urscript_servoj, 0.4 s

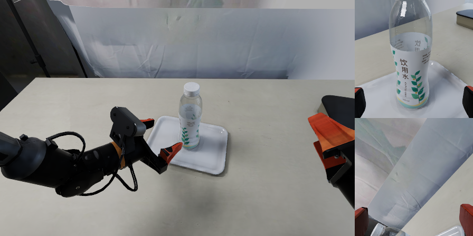R joints 8 -1 1 63 8 -8, 181 -265 229, 99 14 3, 11 -59 -80, 100. L joints -38 96 -19 10 -59 -5, 259 32 130, 68 -68 -28, -71 -71 -1, 99. Camera -23 -8 476, 70 1 -71, 2 -100 0
servoj([0.1371, -0.0204, 0.0252, 1.0992, 0.1348, -0.1447]) # right
rq_move(0) # right
servoj([-0.6690, 1.6682, -0.3291, 0.1702, -1.0299, -0.0805]) # left
rq_move(1) # left

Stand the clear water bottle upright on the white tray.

halt
